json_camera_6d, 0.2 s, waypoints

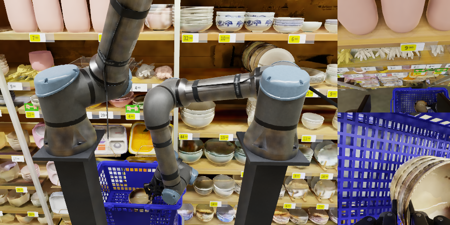R -95 460 1203, -34 83 45, -94 -26 -24, 16. L -351 -453 845, -1 57 82, 100 5 -3, 88. Camera 399, 0 -90 -44
{"right": {"position": [-0.095, 0.460, 1.203], "rotation": [0.079, 0.504, -0.860, -0.938, -0.255, -0.236], "gripper": 0.016}, "left": {"position": [-0.351, -0.453, 0.845], "rotation": [0.058, -0.817, 0.574, 0.998, 0.050, -0.029], "gripper": 0.088}}

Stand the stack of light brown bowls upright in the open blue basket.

{"right": {"position": [-0.094, 0.462, 1.204], "rotation": [0.078, 0.503, -0.861, -0.937, -0.257, -0.235], "gripper": 0.000}, "left": {"position": [-0.351, -0.453, 0.845], "rotation": [0.058, -0.817, 0.574, 0.998, 0.050, -0.029], "gripper": 0.088}}
